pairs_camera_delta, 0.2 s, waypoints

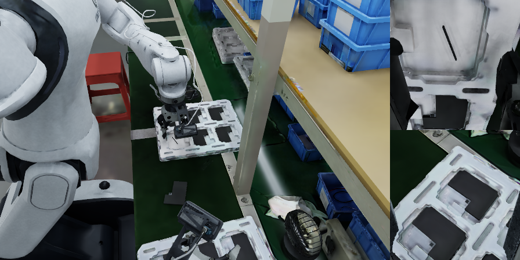R 45 222 578, 54 -23 81, 81 39 -43, 81. L -69 11 988, -1 74 67, -96 18 -21, 61. Camera 726, 0 -74 -67

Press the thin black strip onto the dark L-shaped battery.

R: position x=+0 y=+1 z=+0 rotation rx=-0.1 ry=+0.0 rz=+0.0 grip=-1 | L: position x=+1 y=-1 z=+2 rotation rx=+0.1 ry=+13.2 rz=+11.7 grip=-1
